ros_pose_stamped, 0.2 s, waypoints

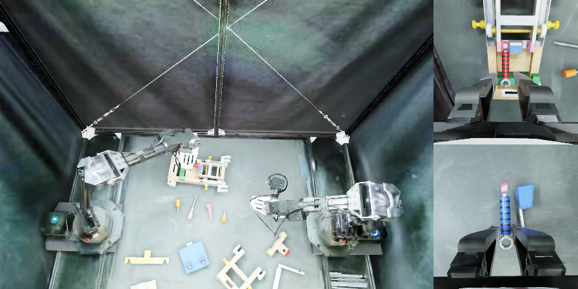R 78 -209 53, 26 -9 -96, -29 -96 1, 13. L 257 101 106, 1 3 -100, -100 9 0, 24. Camera -215 28 1236, 44 -2 -90, 1 -100 3
right_pose: {position: {x: 0.0781, y: -0.2095, z: 0.0526}, orientation: {x: 0.980, y: -0.145, z: 0.136, w: 0.026}}
right_gripper: {position: 0.0131}
left_pose: {position: {x: 0.2567, y: 0.1007, z: 0.1058}, orientation: {x: -0.673, y: 0.740, z: 0.011, w: 0.014}}
left_gripper: {position: 0.0236}

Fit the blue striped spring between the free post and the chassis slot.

right_pose: {position: {x: 0.0778, y: -0.2077, z: 0.0539}, orientation: {x: 0.982, y: -0.136, z: 0.132, w: 0.022}}
right_gripper: {position: 0.0000}
left_pose: {position: {x: 0.2547, y: 0.1007, z: 0.1038}, orientation: {x: -0.670, y: 0.742, z: 0.014, w: 0.012}}
left_gripper: {position: 0.0241}
